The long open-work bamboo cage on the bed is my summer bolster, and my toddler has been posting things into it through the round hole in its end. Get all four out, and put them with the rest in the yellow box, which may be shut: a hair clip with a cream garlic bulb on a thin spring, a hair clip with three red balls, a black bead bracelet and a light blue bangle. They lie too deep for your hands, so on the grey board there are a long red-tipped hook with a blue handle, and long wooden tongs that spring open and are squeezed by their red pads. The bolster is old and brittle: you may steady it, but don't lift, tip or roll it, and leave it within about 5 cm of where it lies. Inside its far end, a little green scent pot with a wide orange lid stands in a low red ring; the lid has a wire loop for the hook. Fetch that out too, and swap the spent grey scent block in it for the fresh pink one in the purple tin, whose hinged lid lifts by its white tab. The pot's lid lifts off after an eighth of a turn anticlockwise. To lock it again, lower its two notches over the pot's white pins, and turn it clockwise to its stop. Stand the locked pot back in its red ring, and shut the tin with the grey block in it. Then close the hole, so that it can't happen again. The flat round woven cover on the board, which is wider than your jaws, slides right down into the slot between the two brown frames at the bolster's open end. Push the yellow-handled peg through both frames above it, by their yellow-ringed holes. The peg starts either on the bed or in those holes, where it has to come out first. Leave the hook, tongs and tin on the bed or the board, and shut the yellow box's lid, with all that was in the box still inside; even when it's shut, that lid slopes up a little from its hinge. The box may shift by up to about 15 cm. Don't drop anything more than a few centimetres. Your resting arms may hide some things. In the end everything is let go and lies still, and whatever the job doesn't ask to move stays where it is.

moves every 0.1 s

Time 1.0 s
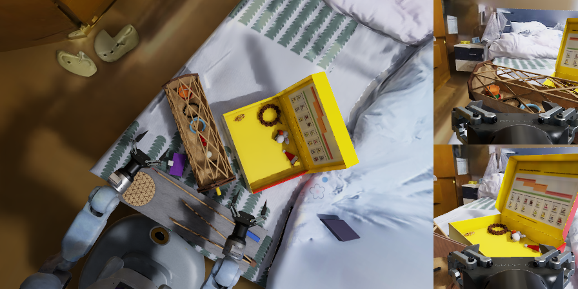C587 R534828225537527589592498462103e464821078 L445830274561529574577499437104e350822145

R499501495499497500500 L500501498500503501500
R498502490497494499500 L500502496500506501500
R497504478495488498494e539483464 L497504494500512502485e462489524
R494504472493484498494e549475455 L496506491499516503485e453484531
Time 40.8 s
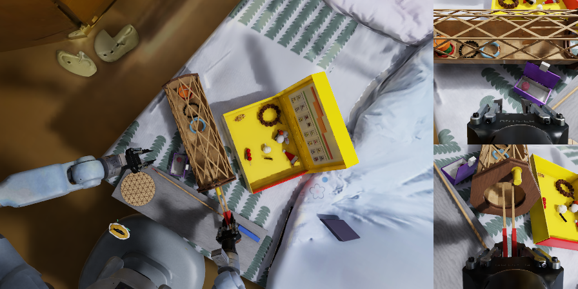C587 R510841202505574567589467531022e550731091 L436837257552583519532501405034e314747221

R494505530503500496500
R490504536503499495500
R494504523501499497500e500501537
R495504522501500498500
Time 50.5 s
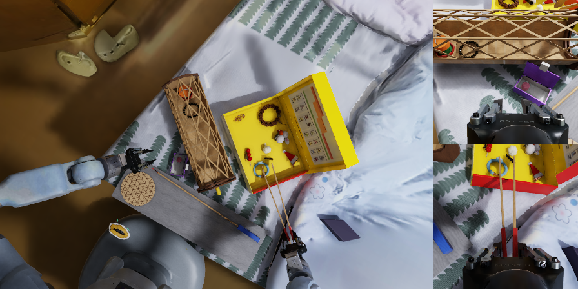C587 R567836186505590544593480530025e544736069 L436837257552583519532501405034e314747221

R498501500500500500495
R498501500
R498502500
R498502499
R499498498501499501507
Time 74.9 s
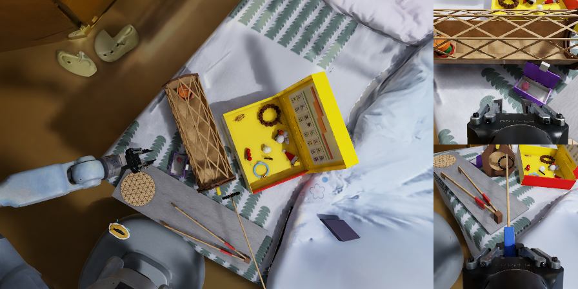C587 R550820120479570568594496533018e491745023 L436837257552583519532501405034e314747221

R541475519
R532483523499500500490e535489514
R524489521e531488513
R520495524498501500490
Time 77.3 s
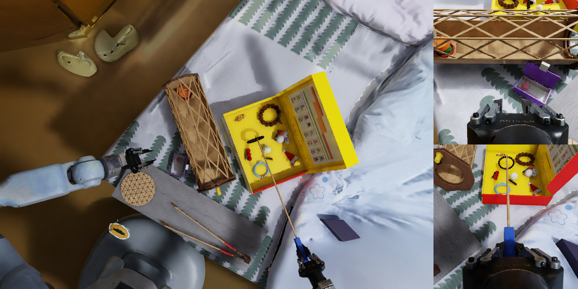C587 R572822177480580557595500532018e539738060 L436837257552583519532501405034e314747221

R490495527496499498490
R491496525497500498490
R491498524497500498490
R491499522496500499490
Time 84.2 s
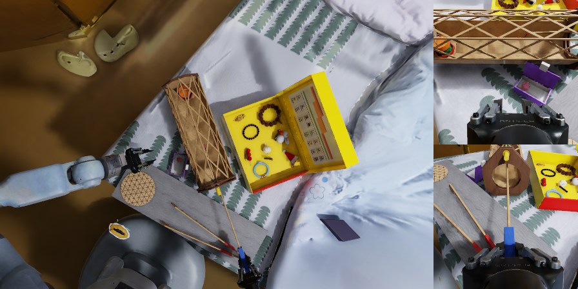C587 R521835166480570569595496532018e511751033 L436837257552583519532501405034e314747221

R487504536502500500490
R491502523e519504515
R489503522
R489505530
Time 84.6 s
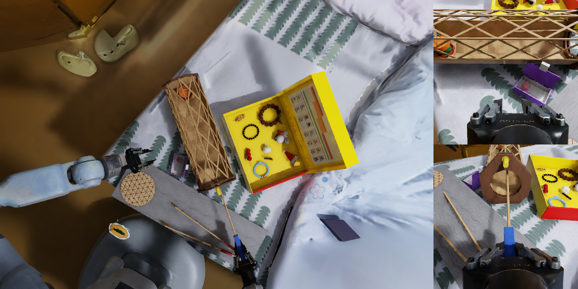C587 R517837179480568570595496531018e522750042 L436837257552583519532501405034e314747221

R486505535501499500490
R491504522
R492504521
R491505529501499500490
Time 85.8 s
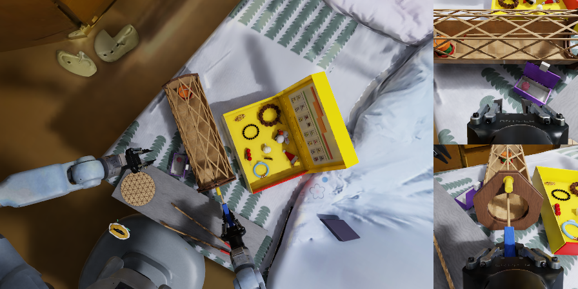C587 R507842207478566572594496533018e550724096 L436837257552583519532501405034e314747221

R497502508501500500490
R498501507
R498502507
R498501508
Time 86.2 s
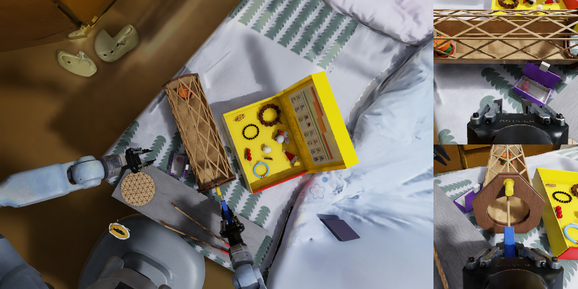C587 R506842210478566572594496532018e551724100 L436837257552583519532501405034e314747221

R498501507
R499501506
R499501504
R500501502
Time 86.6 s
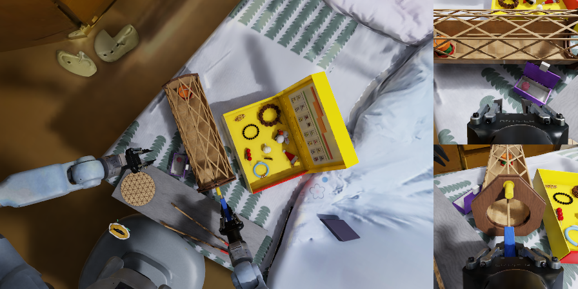C587 R505843212478566572594496533018e551724103 L436837257552583519532501405034e314747221

hold
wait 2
R499499505
R497498508
R494498516
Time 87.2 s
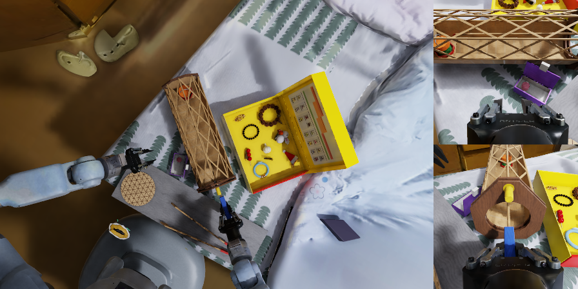C587 R505842214478565572594495532018e551724105 L436837257552583519532501405034e314747221

R492500520
R494500515
R496501512
R497502512
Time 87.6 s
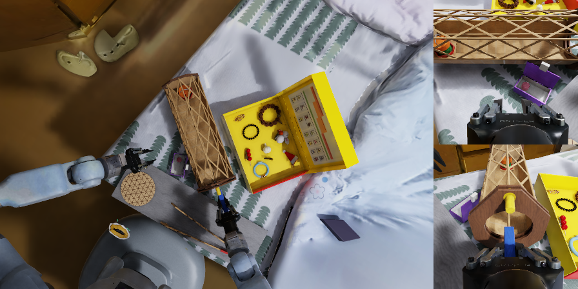C587 R502842221478566572595496532018e551725113 L436837257552583519532501405034e314747221

R496500513
R497500510
R498501506
R500500502501500500490
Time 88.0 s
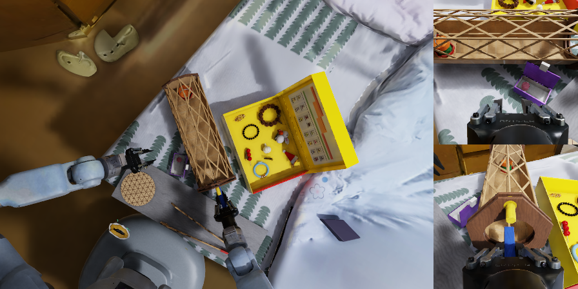C587 R500842225478565573594495533018e550725116 L436837257552583519532501405034e314747221

R501499500502500500490
R502497499503500501490
R502497499
R502496498501500501490
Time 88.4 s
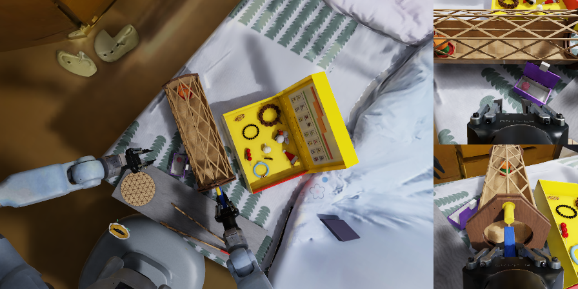C587 R501841225478563574595495532018e550726115 L436837257552583519532501405034e314747221

R501493498502500500490
R501493499
R500495499
R500496500
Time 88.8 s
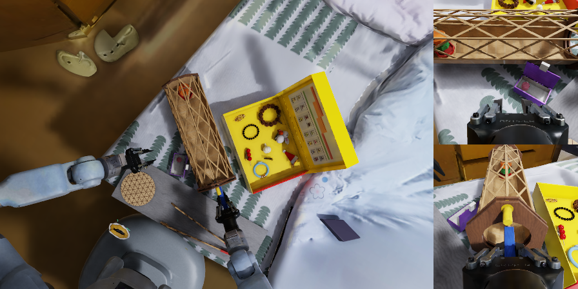C587 R502839224478562576595495532018e551725113 L436837257552583519532501405034e314747221

R499498499
hold
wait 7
R501500497
R502500494
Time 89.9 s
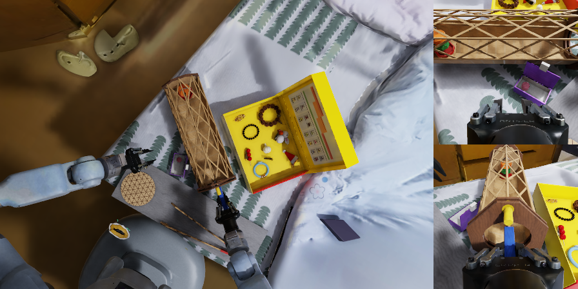C587 R502839223478562576595495532018e551725111 L436837257552583519532501405034e314747221

R505500486
R507500480
R510500472
R511500469
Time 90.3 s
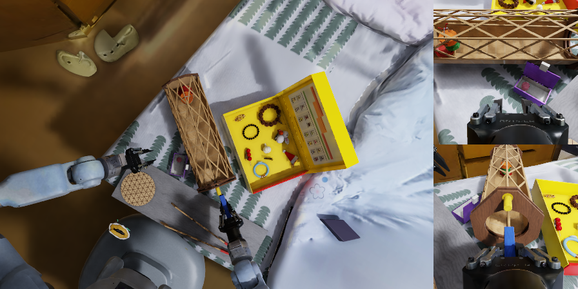C587 R505839214478562576594494533018e551725101 L436837257552583519532501405034e314747221

R512500466499500501490
R512500466
R511500473
R510500473
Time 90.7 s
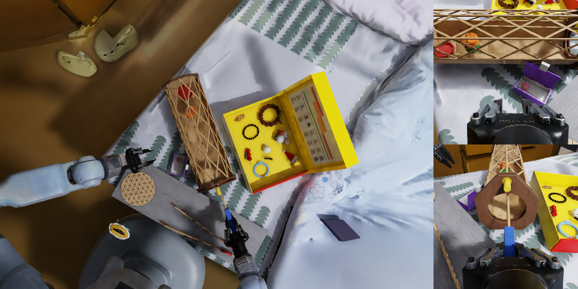C587 R509839201477562575594495533018e547728082 L436837257552583519532501405034e314747221

R511499469
R511500472
R511497475500502501490
R512495473
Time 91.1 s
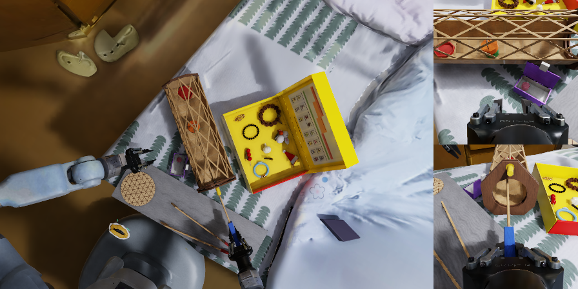C587 R513840188476563574594496534018e535745054 L436837257552583519532501405034e314747221

R513492477501503501490e457535453
R514494473
R512496468499500499490
R511498471
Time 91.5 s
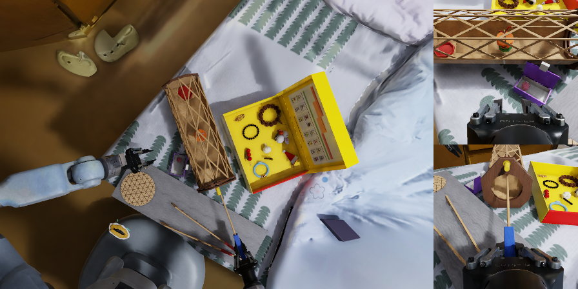C587 R518838177477564574594496533018e519754039 L436837257552583519532501405034e314747221

R511496471499501500490
R512495468498501500490
R512496471
R512496472
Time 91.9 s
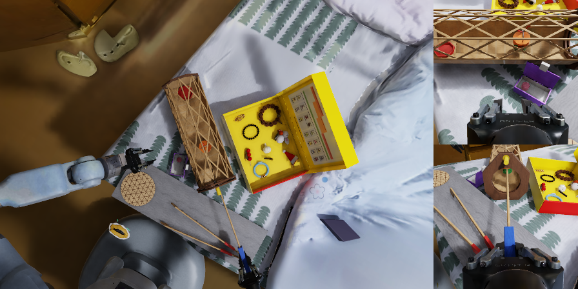C587 R522836166478565573594496533018e508753031 L436837257552583519532501405034e314747221

R511497471499500499490
R512498472
R508498483
R507499486
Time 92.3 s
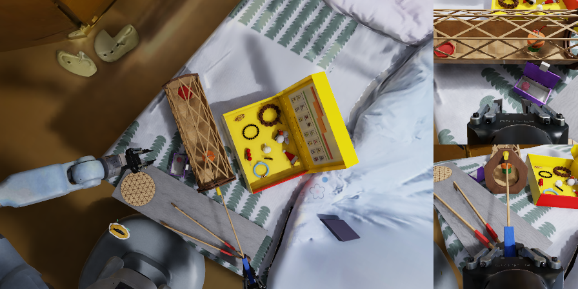C587 R525835157478566572594495533018e501752027 L436837257552583519532501405034e314747221

R505498486
R506499486499501500490
R505499489
R504500491e493502497
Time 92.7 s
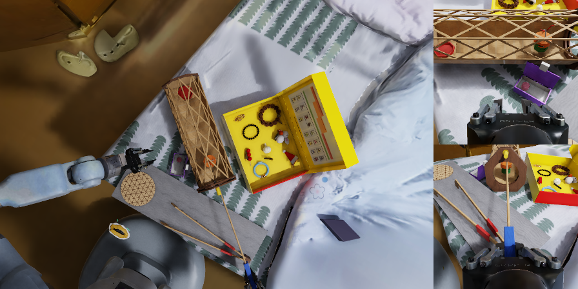C587 R527834153478566572594495532018e498751026 L436837257552583519532501405034e314747221

R504500491e493503498
R504499493
R504498494499500500490
R503499493
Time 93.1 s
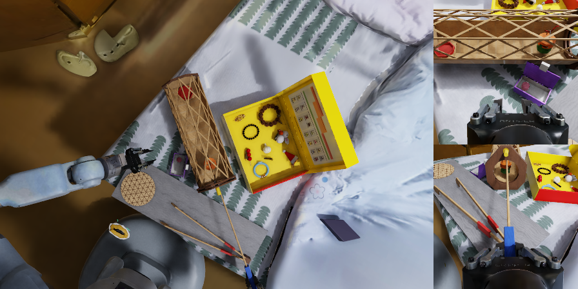C587 R528833149478567571594496533018e496752025 L436837257552583519532501405034e314747221

R503500495
R502501497
hold
hold
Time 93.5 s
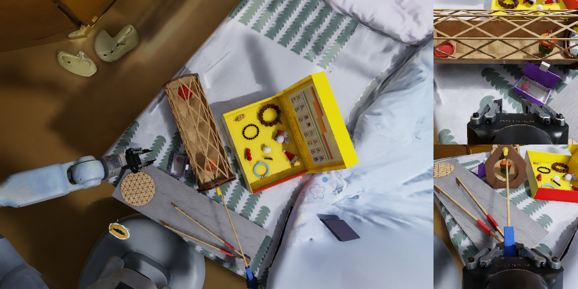C587 R528834149478567571594496533018e496751025 L436837257552583519532501405034e314747221

hold
hold
hold
hold
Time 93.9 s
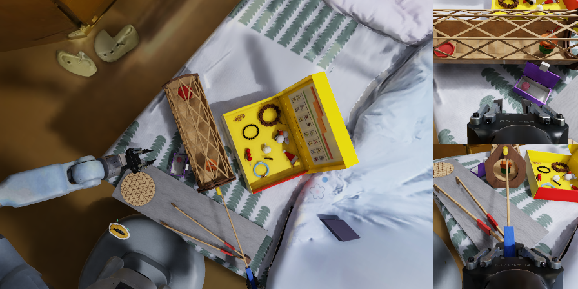C587 R528834148478567571594496533018e495751025 L436837257552583519532501405034e314747221

hold
hold
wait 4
R500499498 L500499497500501501500
R501498495 L500498493500502501500
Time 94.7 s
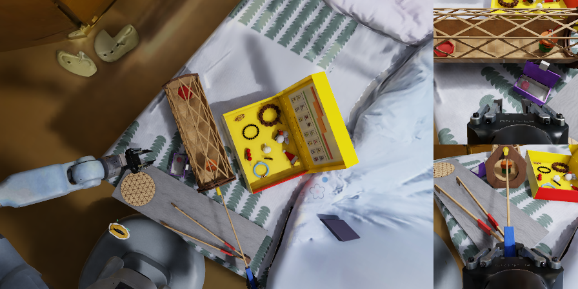C587 R528834148478567571594496533018e495751025 L436837257552584518532501405034e314747221

R503496489500500499490 L501495486500506501507
R505495484 L501494480500508501507
R507495478499501499490 L500493479500508501511
R509494475 L500493477500508502508e499489500
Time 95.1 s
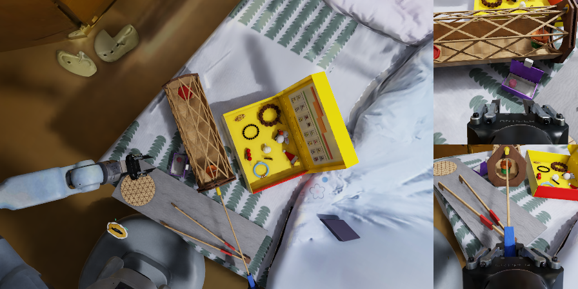C587 R530831141479567571594495533018e490750023 L436835249552584513522501402042e313746220

R510495474499501499490 L500492478500508502510e500488501
R511496475 L501492478500509502507
R511497473 L500492479500509502510
R512498470 L500493478500509501508
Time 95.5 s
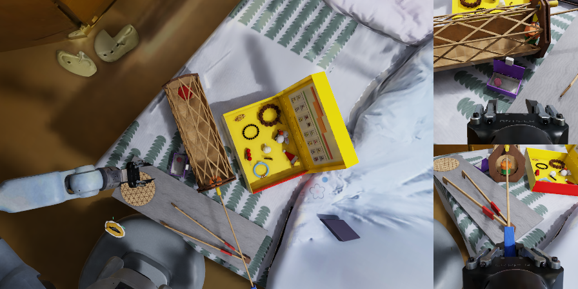C587 R533829131479568570594495533018e485748021 L436832241551586506509501400052e313742220

R513498468499501500490 L500493478500508501510
R513498467 L500493477500508502507
R512497472499499499490 L500492477500509502510
R511498477499497499490 L501492478500509502508
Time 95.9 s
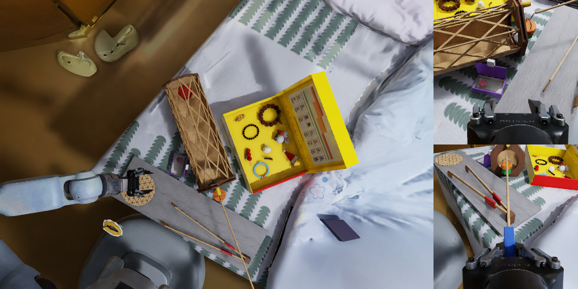C587 R537828119478569569594495535018e483746021 L436829232549587500498501400061e313738221

R507498490499493499490 L500493479500509502510
R505498500499489500490 L500493478500509501507
R501497509499487500490 L500495484500506501507
R501497513499488499490e534489510 L500496488500504501505e504489503
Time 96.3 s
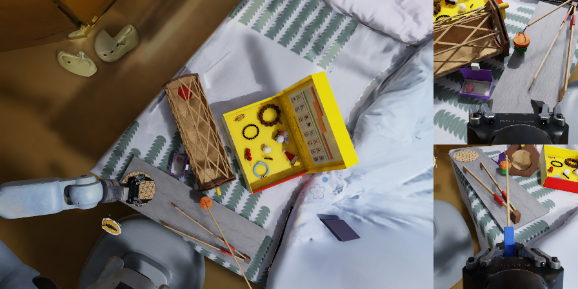C587 R538827120468570564587495549018e492745023 L436827225548588495488501401069e314735222

R497497519499488500490e534486512 L500498494
R495499523498488500490 L500499498
R491498529499489500490
R489498532499490501490 Le503490502
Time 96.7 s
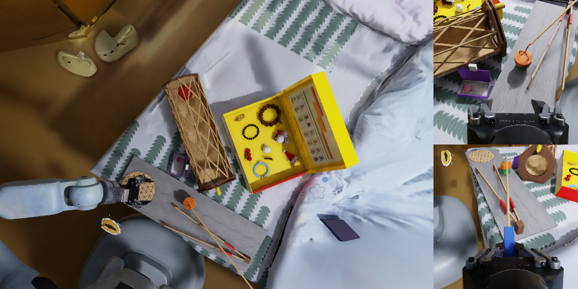C587 R536826130458571557578496563018e506741029 L436826224547588494486501401070e315733222

R491499524500494501490e524493513 Le504487502
R492499525500495501490e522492514
R490500526499495501490
R489498530499494501490
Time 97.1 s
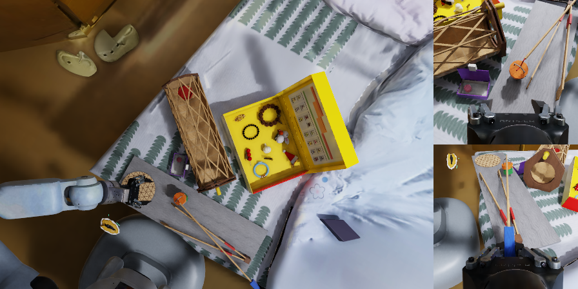C587 R532826140452570553573498569018e515740034 L436826224547588494486501401070e316729223

R493499518500497500490 Le505488502
R495499516500498500490 Le506485503
R494500515500498501490
R494499516500497500490
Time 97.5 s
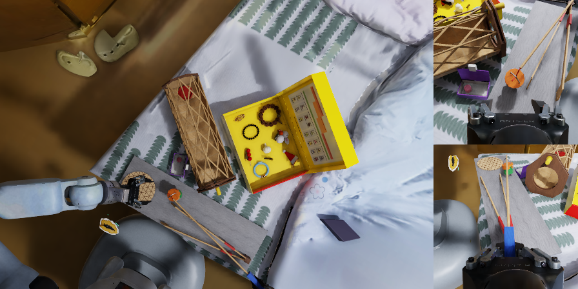C587 R529825147450570550570499572018e521740039 L436826224547588494486501401070e318725223

R496500512
R497500510500498500490 Le506486502
R497499509 Le508482503
R499500505
